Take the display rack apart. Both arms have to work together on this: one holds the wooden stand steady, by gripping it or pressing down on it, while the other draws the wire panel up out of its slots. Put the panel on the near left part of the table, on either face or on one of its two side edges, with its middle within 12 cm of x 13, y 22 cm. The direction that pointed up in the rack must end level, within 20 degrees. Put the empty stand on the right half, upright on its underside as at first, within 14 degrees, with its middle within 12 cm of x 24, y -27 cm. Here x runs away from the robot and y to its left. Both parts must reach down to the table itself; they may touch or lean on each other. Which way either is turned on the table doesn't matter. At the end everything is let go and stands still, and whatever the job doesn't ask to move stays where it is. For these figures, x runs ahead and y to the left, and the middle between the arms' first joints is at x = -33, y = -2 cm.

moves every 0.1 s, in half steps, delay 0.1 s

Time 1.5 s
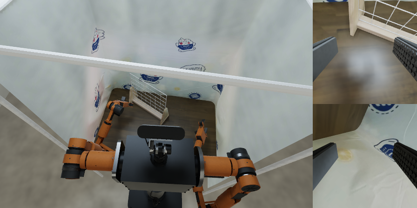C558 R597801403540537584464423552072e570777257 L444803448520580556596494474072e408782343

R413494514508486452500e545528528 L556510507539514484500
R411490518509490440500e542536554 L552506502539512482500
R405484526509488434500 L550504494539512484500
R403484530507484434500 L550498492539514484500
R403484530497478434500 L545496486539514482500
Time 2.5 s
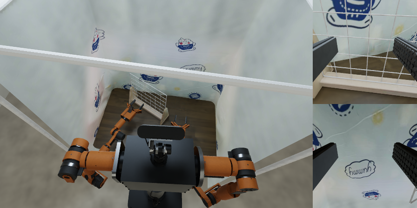C558 R549795418514503599401508513072e578784271 L470797449552508585585497448072e398789306

R449486520484452465500 L523490479525508487500
R453490518489448472500e385452471 L519492481524508489500
R461494518489452476500 L515494485520506491500
R463494514487452481500e380462541 L510498490514504493500
R472506511477458479500e441492575 L506500494506502496500
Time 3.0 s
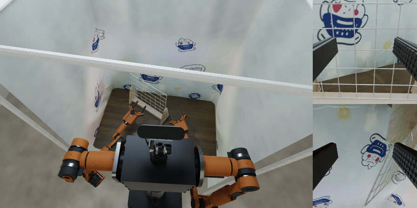C558 R538792423477515596411536473072e561777266 L475795444558486580581500442072e394788309

R485506515471466475500 L504504496
R482498511459474480500 L502506496
R488496511449480484500e497512648 L502506498
R490490502441482489500e524512679 L502506498
R498486498437482489500 L502506496
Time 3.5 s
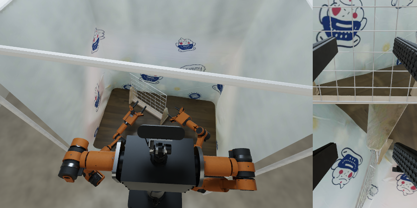C558 R532794425454556569432528432072e552777298 L475794444558482580581500441072e394788310

R496480498444486495500 L502504498
R496480500452486498500e551470656
R496488500474492501500e546488584
R502492504
R494500496
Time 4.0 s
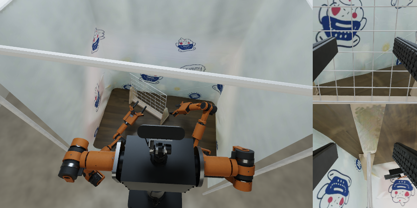C558 R533791426451579537440501420072e561773336 L476794444558482579581500441072e394788310

R494500496
R494500496
R494500498
R496500498
hold
hold
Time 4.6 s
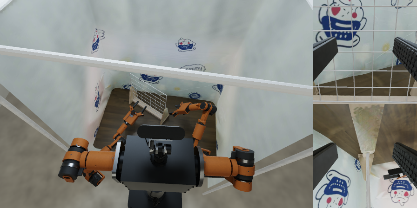C558 R532791425451579537440500420072e561773335 L476794444558482579581500441072e394788310

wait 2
R492506502 L502502510
R484510507 L507504518
R471528513e524514493 L522502539500502500500
R461544520500502500500e532520491 L537504556
R467552522 L541498560
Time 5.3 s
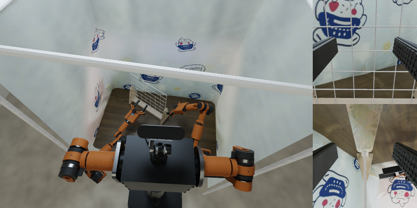C558 R528793427450578537440500420072e561774334 L478796448559483579580500441072e396788315

R469550521 L541498556
R477536517e528510503 L530496541
R484522511e538512508 L521496527
R498512506502500498460 L511498514502502500464
R500504502500500498460 L502500504500502500464
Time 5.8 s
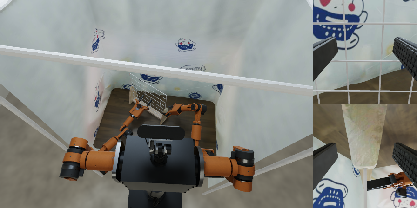C558 R521805432451579537439500421068e567777333 L487796460559482579580500440068e404787328

R500500500500500500460 L500498500500500500472
R498500500500500500477 L500500500500500500485
R500500500500500500478 L500500500500500500485
R500500500500500500478 L500500500500500500485
hold
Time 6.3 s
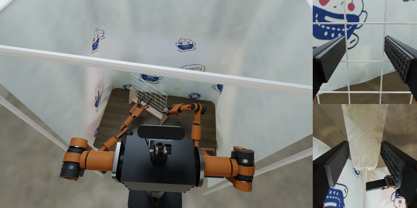C558 R521805432451579537439500421045e568777333 L487796461559482579580500440051e404787329

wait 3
L500488500
L500478500
L500450500
L500426500
L500408500
L500398500
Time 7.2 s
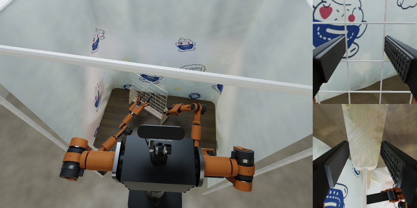C558 R521805432452579537439500421045e568777333 L487785460559483579580500440051e403787326

L498394498
L500394498
L500394500
L500392500
L500422500
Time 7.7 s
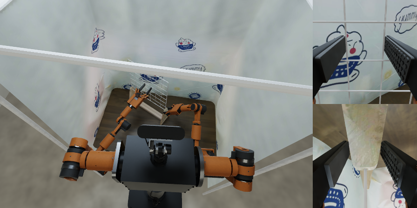C558 R521805432452579537439500421045e568777333 L487758460559484579580500440051e403787326

L500452500
L500478500
L500490500
hold
hold
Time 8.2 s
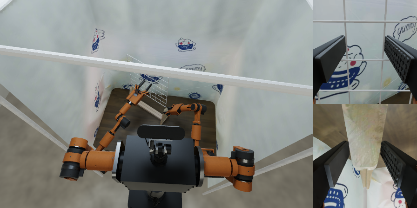C558 R521805432452579537439500421045e568777333 L487749460559483579580500440051e404787328

hold
R504496492 L498496502496498502490
R507492486500504500490 L498494504492496506490
R519490467498512498490 L496496506488496509490
R526490453496516494490e527520473 L494498508486496511490
R535496442490518490490e533518480 L490508508484494511490
R549500440487520485490 L488518507482492511490
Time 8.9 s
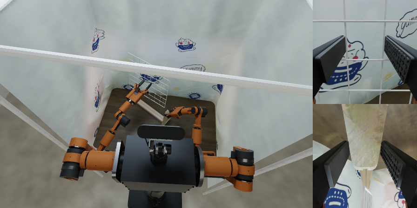C558 R525803423457581539432500426045e569780329 L486749461557495582582500442051e408787330

R555500439483522483490 L486538503481490513490
R559500441479522483490 L486552501479490515490
R566500447477524483490 L482570497475488515490e514500499
R570498451477524481490 L478580493473488515490e508500500
R576498457477524483490 L473590485469488517490
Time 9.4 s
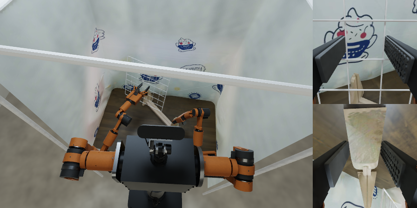C558 R541803408478593530419500442045e571780329 L481763462548520585587499451051e414787330

R580498458477522487490 L471594479467488518490
R580504464484522491490 L467598471463490518490e499496514
R579508470488520493490e504502498 L462600466459490518490e487494525
R567508477492518496490e498502492 L458600460459490520490
R553508482494516498490 L458600454457490520490
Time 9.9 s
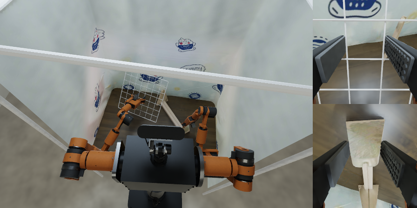C558 R562804399492598518409501458044e573779333 L472789454533555577592499461051e416786333

R535506486496508498490 L458600450455492518490e492488536
R524504493500506500490 L456598448455494518490e484486541
R512502497 L452596448459494518490
R504500498e486498497 L456594448461494516490
Re482496499 L458594448465496514490
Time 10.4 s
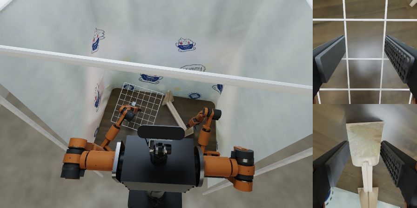C558 R568805396494598516407500463044e575780331 L461815440517585549594500467051e415783340

L460590450468496511490e480498509
L464586452474496509490e476500501
L464580458478496509490
L468570463484498507490
L475560469488498503490
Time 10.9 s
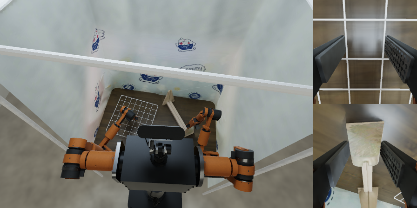C558 R568805396494598516407500463044e573780331 L452837428508596528596501471051e412783341

L481546475490498502490
L485534481494498502490
L494518490
L498506498
hold
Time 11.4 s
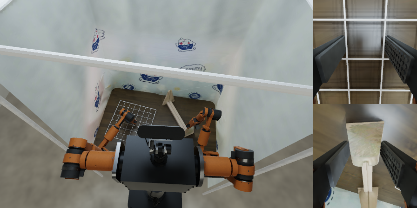C558 R568805396494598516407500463044e573780331 L449846424507597523596500473051e410784338

hold
hold
hold
R500500500500500500518 L498500498500502500514
R500500500500500500518 L500500498500502500514
R500500500500500500517 L500500500500500500512
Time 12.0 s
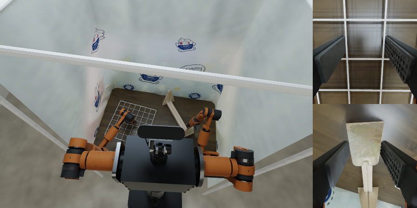C558 R568805396494598516407500463044e573780331 L448846423506597522596500472052e410784338

R500500500500500500506
hold
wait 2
R502486498 L498484496
R502474496 L498466492
R502454494 L497442486
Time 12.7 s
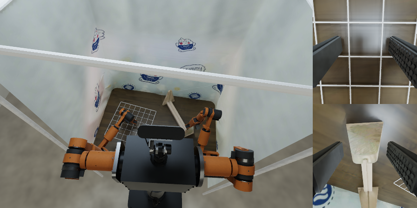C558 R569803395494598516407500464060e574779332 L448844423507597523596500472063e410784338

R504440492 L495426484
R504448494 L495438488
R504462496 L498454490
R502482498 L500476494
R500496502 L500494500
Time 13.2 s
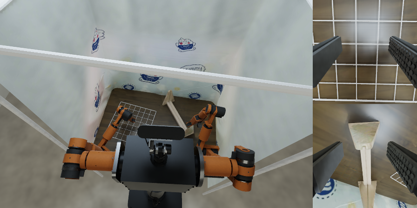C558 R569792394493598516407500463060e574775340 L446829420506597523596501472063e410784340

hold
hold
hold
hold
hold
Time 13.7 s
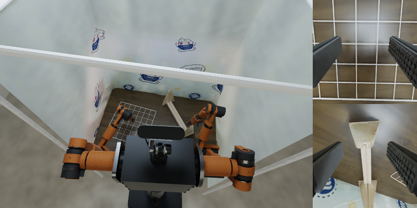C558 R569791394493598517407500464060e574775341 L446829420506597523596501472063e411783340

hold
hold
hold
hold
hold
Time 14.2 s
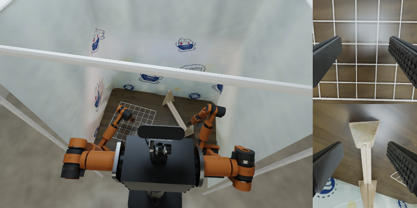C558 R569791394493598517407500464060e574775341 L446829420506597523596501472063e411783340

hold
hold
hold
hold
hold
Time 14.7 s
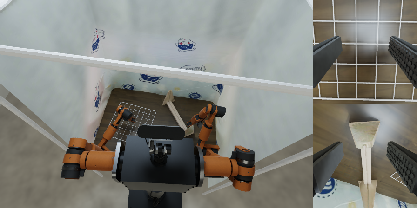C558 R569791394493598517407500464060e574775341 L446829420506597523596501472063e411783340

done
